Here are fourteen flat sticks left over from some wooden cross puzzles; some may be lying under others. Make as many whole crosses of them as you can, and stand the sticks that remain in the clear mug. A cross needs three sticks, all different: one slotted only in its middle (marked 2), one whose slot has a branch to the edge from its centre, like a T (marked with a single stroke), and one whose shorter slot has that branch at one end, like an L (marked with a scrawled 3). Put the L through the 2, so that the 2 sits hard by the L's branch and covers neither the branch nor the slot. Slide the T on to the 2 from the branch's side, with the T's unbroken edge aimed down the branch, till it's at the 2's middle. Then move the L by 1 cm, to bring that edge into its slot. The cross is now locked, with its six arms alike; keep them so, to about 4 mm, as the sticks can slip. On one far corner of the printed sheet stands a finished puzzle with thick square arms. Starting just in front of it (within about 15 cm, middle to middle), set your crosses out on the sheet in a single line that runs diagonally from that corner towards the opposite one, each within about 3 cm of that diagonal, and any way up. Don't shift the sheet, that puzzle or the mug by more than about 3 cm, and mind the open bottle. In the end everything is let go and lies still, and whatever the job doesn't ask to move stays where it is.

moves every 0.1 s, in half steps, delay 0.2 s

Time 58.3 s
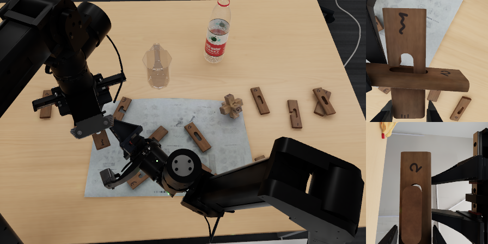C562 R466631320424488563504401486029 L456631325500600498409500460028

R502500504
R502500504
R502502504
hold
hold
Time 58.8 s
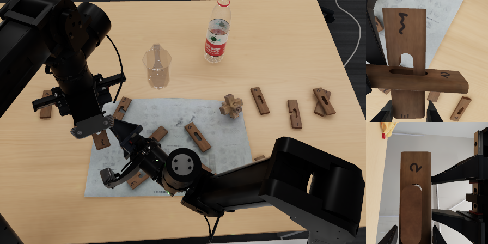C562 R466631321424488563504401486028 L456631324501600498409500460028

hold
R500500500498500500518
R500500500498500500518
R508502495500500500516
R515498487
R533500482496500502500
